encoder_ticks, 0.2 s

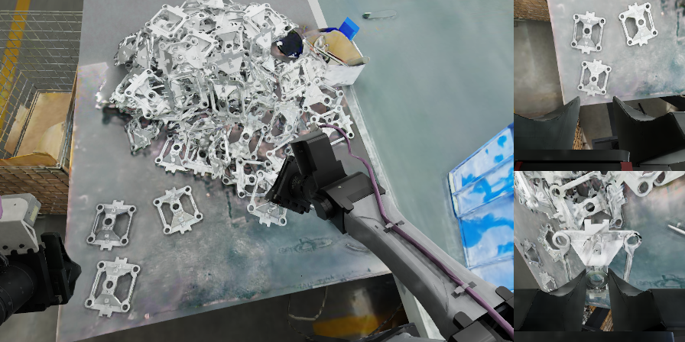R joints 11 89 63 -29 -8 47, 361 -106 116, 53 25 -81, -40 -77 -50, 27. L joints 17 71 80 -64 16 21, 279 278 249, 62 -10 -78, -17 -99 0, 46. Camera 124 -4 763, 43 -11 -90, -25 -97 0
2176,3061,2761,1722,1959,2583,27,2239,2857,2963,1325,2234,2291,46

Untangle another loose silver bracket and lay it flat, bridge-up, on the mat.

2171,3042,2783,1714,1970,2576,0,2239,2857,2963,1324,2234,2291,46
